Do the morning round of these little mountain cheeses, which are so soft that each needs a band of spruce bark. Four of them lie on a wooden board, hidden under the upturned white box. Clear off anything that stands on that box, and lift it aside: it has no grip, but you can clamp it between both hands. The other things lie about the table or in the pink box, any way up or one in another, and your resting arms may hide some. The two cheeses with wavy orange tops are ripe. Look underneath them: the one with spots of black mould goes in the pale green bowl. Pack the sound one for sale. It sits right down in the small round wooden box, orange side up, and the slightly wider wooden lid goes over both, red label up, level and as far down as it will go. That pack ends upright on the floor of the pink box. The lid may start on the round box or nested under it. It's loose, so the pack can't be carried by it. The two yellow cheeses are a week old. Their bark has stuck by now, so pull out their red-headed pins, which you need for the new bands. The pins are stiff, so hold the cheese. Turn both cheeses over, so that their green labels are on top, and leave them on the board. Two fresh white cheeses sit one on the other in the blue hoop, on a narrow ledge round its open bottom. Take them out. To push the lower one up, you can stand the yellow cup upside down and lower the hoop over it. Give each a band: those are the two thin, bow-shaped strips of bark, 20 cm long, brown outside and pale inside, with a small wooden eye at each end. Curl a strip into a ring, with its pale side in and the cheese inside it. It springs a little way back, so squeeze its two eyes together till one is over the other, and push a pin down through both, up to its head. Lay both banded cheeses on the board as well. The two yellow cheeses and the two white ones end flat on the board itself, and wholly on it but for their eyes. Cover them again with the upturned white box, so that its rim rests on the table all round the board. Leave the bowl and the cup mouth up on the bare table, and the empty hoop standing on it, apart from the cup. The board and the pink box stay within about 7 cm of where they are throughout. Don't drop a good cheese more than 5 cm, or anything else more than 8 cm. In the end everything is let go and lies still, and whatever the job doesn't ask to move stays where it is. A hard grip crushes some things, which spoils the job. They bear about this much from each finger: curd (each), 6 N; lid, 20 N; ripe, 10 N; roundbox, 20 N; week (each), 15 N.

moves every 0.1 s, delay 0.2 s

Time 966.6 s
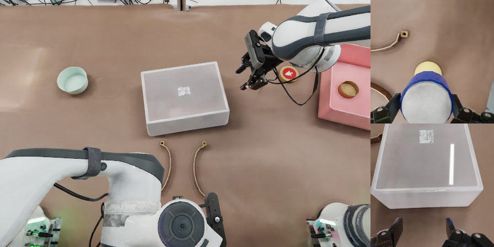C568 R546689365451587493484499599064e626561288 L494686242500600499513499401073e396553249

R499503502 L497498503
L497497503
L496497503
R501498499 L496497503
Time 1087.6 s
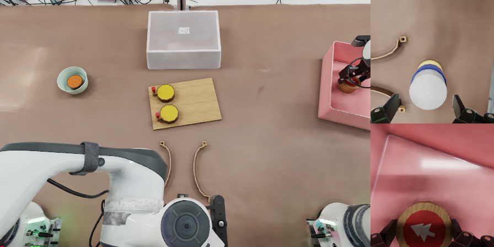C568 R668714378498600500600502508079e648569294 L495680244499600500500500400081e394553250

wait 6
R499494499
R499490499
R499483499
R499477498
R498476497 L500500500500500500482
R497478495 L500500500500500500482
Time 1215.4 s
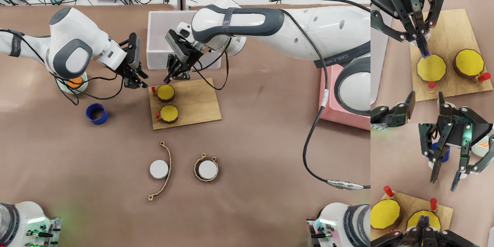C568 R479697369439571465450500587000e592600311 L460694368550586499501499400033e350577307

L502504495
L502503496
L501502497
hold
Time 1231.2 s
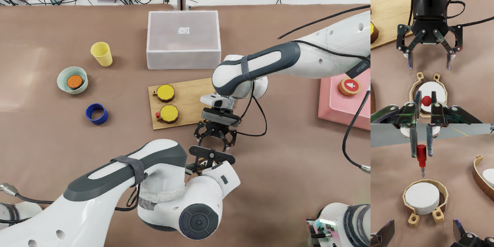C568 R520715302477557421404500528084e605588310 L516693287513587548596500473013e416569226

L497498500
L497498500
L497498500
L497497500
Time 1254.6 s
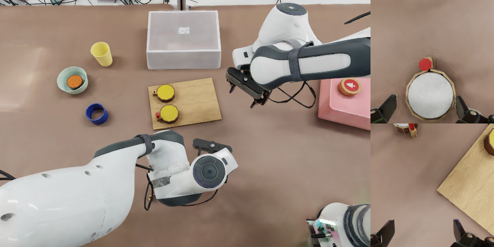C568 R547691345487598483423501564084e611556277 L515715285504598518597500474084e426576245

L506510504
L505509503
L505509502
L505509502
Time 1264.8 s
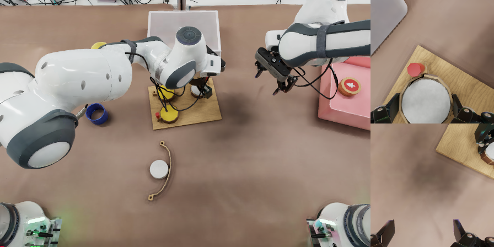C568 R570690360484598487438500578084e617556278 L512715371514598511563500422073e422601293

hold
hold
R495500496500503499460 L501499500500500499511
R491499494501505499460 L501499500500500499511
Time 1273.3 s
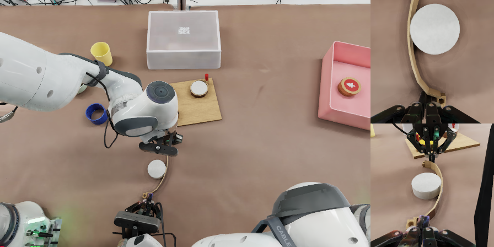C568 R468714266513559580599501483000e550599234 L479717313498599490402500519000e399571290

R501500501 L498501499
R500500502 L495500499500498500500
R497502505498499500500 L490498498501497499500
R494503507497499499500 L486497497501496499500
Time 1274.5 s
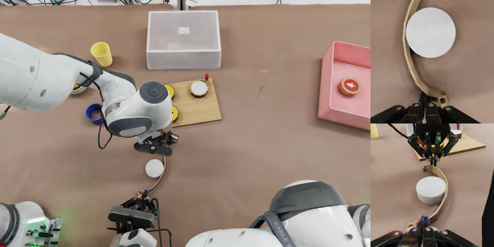C568 R463713269513559580599501484000e549601235 L474717312498599490402500518000e397570290

R490510520497499499500 L472496480
R490510520496499499500 L473496479
R492510521496499499500 L474496478499498500500
R492510522496499499500 L474496477497498500500
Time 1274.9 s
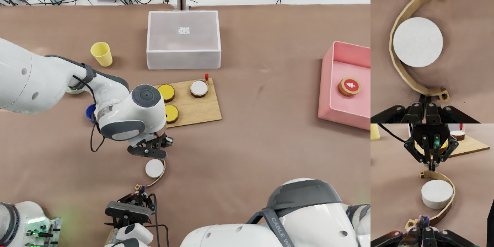C568 R460713273513559580599501484000e548603236 L469717309498599490402500518000e395567288

R494511522497499499500 L476496476495498500500
R495511522497499499500 L477495475493498500500
R497512522497499499500 L478495474492498501500
R498512522496499499500 L479495474492498502500
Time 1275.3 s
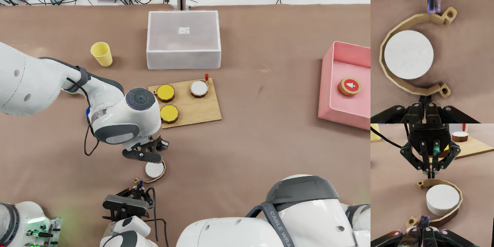C568 R459712277513559580599501484000e548603238 L466717306498599487402500518000e393566288

R499513523496499499500 L481495474492499502500
R500513522496499499500 L483495475492499502500
R501512520496499499500 L486495477493499501500
R502512518496499499500 L487496479495499501500
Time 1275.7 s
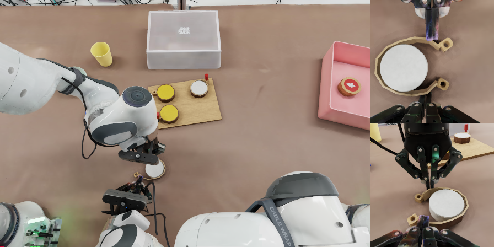C568 R458712281513559580599501484000e548604239 L463717302497598480401500517000e391566289

R502512518497499499500 L488497478496499501500
R503512518497499499500 L488497477496499501500
R504512518497499498500 L488497477496499501500
R504512518497499498500 L488497478497499500500
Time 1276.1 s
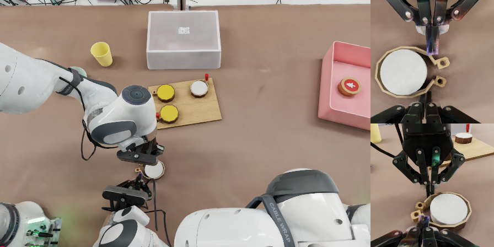C568 R458712283512559580599501484000e548604240 L462716300496597477401500517000e390565289

R505512516497500498500 L487498480497499501500
R505512515497500498500 L486498481
R506511514497500498500 L486498481
R505511514497500498500 L486498482
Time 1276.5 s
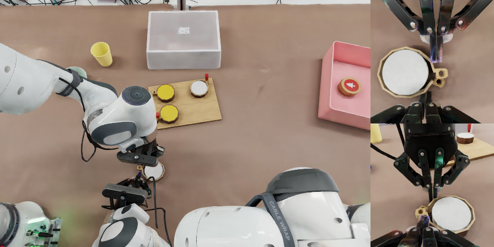C568 R457712284512560579599501484000e548604240 L463716298496597476401501517000e389565289

R505511513497500498500 L486498482
R505511513497500498500 L486498482
R505511513497500498500 L486498482
R505511513497500498500 L486498482
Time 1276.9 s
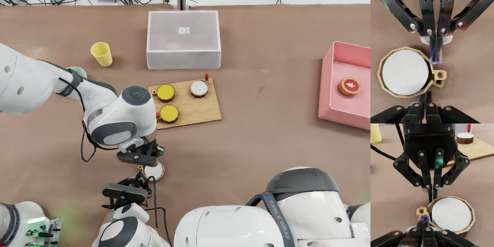C568 R457712284512560579599501484000e548604241 L463716298496597476401501517000e389565289

R505511512497500499500 L486498483
R503509507497499499500 L490497492
R504508503 L493497496
R504508502 L496498497
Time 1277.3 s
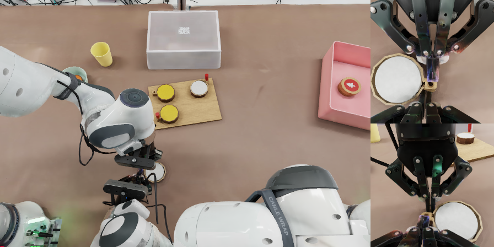C568 R458713287513560579599501484000e548604242 L461716295496596473401500516000e389565289

R504508502 L497499497
R504508502 L498499498
R504508502 L498499498
R504508501 L499499498
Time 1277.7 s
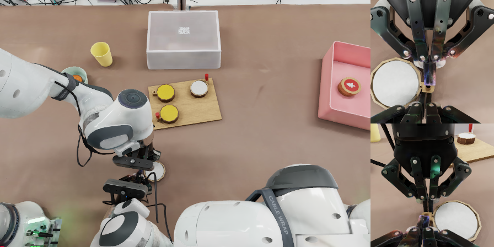C568 R458713287512560579599500484000e548604242 L459716294495596474401500516000e389564287

R504508501 L499499499
R504508501 L499499499
R504508501 L499499499
R504508501 L499499499
R504508501 L499499499
R504508501 L499499499
R504508501 L499499499
R504508501
R504508501
R504508501
R504508502
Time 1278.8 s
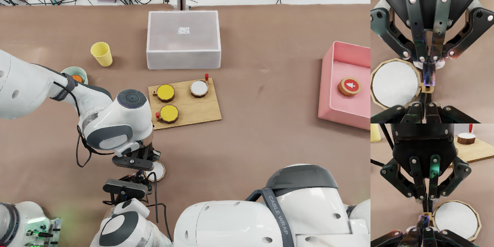C568 R458713287512560579599500484000e548604242 L459716294496596474401500516000e389563287

R504508502
R504508502
R504506496
R503505491 L500500501
R501499477 L501500502
R499493463 L501500504
R497486450 L501500505
R495477443 L502500509
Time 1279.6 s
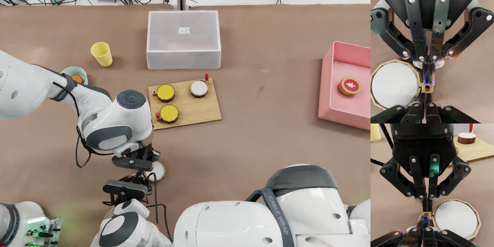C568 R457713286512560579599500485000e548604241 L459716293496596474401500516000e388563287

R496474444 L503499510502498499500
R497474448498503500500 L503499509503496499500
R499479460498503500500 L502498506505492499500
R501484470498503499500 L502498504506489498500
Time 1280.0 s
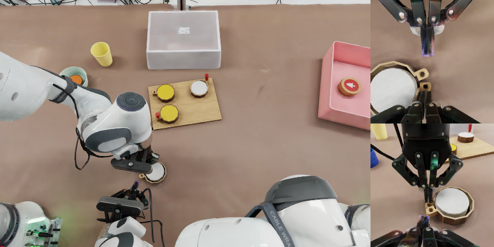C568 R455709274510560579599500487000e548604237 L458716291495596473401499516000e388563287

R502484480497503499500 L502497502508487498500
R504482485497503499500 L502496501508487499500
R512474487495503500500 L503495502509487499500
R521466487493504501500 L505495503509486499500
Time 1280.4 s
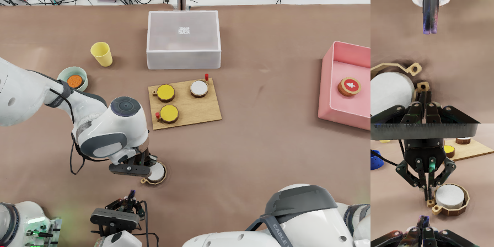C568 R453705268510560580599501486000e548603234 L456717288498597475400500507000e388561284

R540466486488507504500 L506496505509486499500
R558469486483509507500 L505497506509486499500
R575476486479510511500 L506497507509486500500
R587480487478511513500 L507497507508487499500
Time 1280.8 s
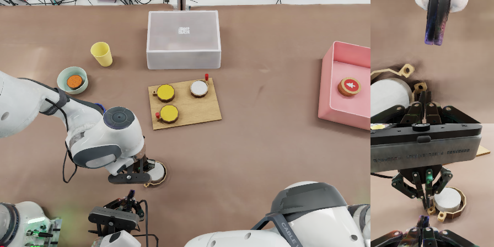C568 R455700267512563577598503483000e551598235 L456716285500598480400499497000e389559280

R598483488477512513500 L508497507508487499500
R604485488477512513500 L509497506508487499500
R605486494476513515500 L509497506507487500500
R603487500475514516500 L510497506507487500500
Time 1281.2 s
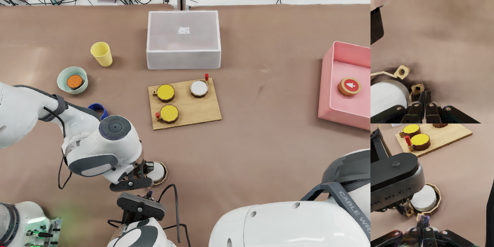C568 R472698266510578561596510472000e563577243 L455716283501599484401498485000e390558276

R591485518473516518500 L511497506507487499500
R579484533471518520500 L511497506506487499500
R551482552471518520500 L511497506505487498500
R528481566473517519500 L512497506505487498500
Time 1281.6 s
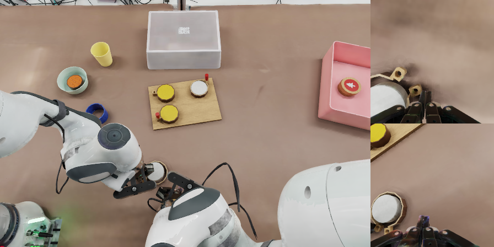C568 R495698269503592538589515457000e582560250 L455716280501599487404497472000e392557273

R503481572476515518500 L513497506504487498500
R486483572479513517500 L514497506504486498500
R475486569480512516500 L515497505504486498500
R466489566480511515500 L516497505503486498500
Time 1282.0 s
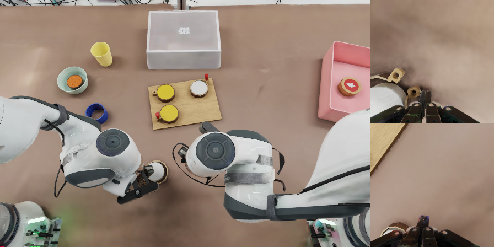C568 R504694291489599511576516437000e595554257 L456717278502599489408497461000e392557271

R468494542485507511500 L514497507503490498500
R475499519490504506500 L513497509503493498500
R482500497494502503500 L512497511503496498500
R486497484495501502500 L511497512503497498500
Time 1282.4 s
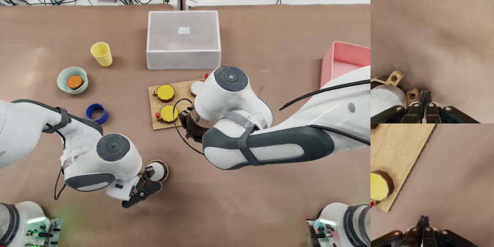C568 R499691313476597498567515428000e594557266 L457717276503599490412497452000e393557270

R489493483496500502500 L511497512503497498500
R492491486497500501500 L511497512503497498500
R494492489497501501500 L511497511503497498500
R495492490497501501500 L512496511503498498500
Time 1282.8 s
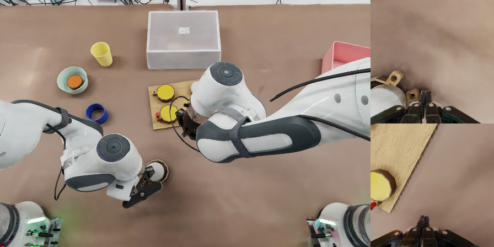C568 R497693314475597496567514427000e592559269 L457717276503599490413497451000e394557270

R495492490497501501500 L512496511503498498500
R495492490497501501500 L512496511503498498500
R495493490497501501500 L511497512503498498500
R495493490497501501500 L511497512503498498500
R496493491 L511497512502498498500
R497494491 L511497512502498498500
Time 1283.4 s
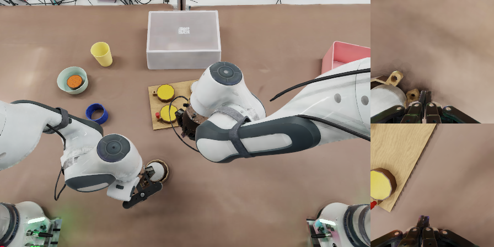C568 R496693313475597495567514427000e592559269 L457717276503599490413497451000e394557270

R498494492 L511497511502498498500
R498494493 L511497511502498498500
R499494495 L511497511502498498500
R500495495 L511497511502498498500
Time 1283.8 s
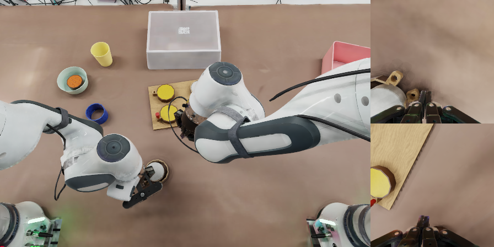C568 R495693312474596494566513426000e592559269 L457717276503599490413497451000e394557270

R500495495 L511497511502498498500
R500495495 L511497511502498498500
R500495495 L510498509502498499500
R500495495 L508499506
R500495496 L506500503
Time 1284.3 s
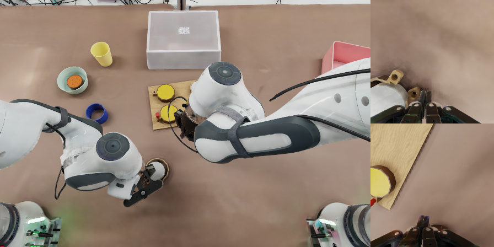C568 R495692312474596494566513426000e592559269 L458716278504600491414499449000e393557270

R501495497 L505500502
R502496499 L505500502
R502497499 L504500502
R502498500 L503501502
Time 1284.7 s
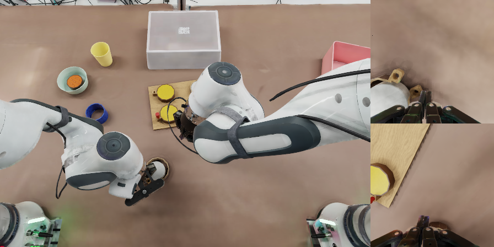C568 R495692311474596493566513426000e592559268 L459716278505600492414500448000e394557270

R502499500 L502501502
R502499500 L502501502
R502499500 L502501502
R502499500 L502501502
R502499500 L502501502
R502499500 L502501502
R502499500 L502501502
R502500500 L502501501
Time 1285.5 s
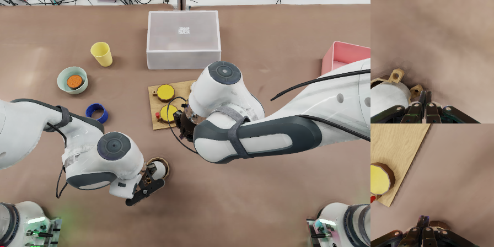C568 R495691311474596493566513426000e592558268 L460716278505600492414500448000e394557269

R502500500
R502501500 L500502499
R502501500 L499502499
R493499524494503504500 L501502496499497500500
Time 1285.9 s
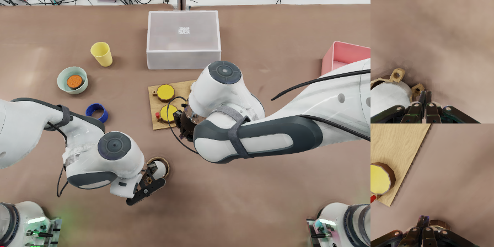C568 R495691311474596493566513426000e593558268 L460715279505600493414501448000e394557269

R484497548488507508500 L503502494499493500500
R475498569482510512500 L504502493499492500500
R468503581479511514500 L504502493500493500500
R465514576480510514500 L503502495500496500500
R464523567482509512500 L502502497
